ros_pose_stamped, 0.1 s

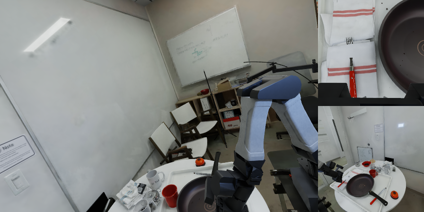R 300 132 115, 53 2 -85, 2 -100 -1, 31. Camera 212 572 709, 41 -89 -20, -88 -33 -35
pose: {position: {x: 0.3003, y: 0.1325, z: 0.1147}, orientation: {x: -0.961, y: -0.008, z: -0.278, w: 0.006}}
gripper: {position: 0.0306}

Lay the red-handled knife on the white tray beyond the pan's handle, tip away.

pose: {position: {x: 0.2981, y: 0.0535, z: 0.1313}, orientation: {x: -0.959, y: -0.001, z: -0.284, w: -0.002}}
gripper: {position: 0.0307}
